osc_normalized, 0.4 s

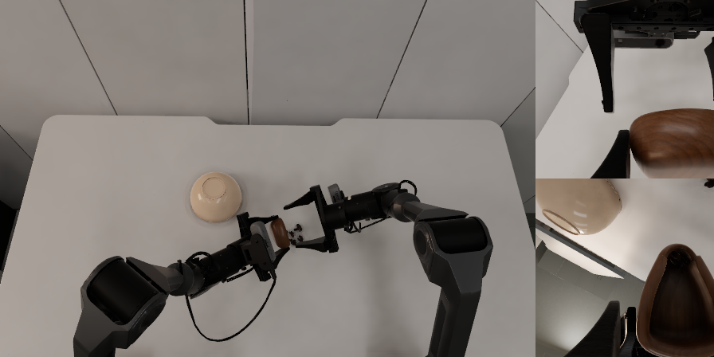R 336 -73 121, -5 89 -45, -83 -29 -48, 85. L 313 -32 126, 51 -76 -40, -84 -32 -44, 70. Camera 24 14 1043, 42 -3 -91, -2 -100 2

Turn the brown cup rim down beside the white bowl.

[-0.122, -0.085, 0.269, -0.101, -0.223, 0.137, -0.71, 0.006, 0.069, 0.007, 0.195, -0.072, -0.038, 0.43]
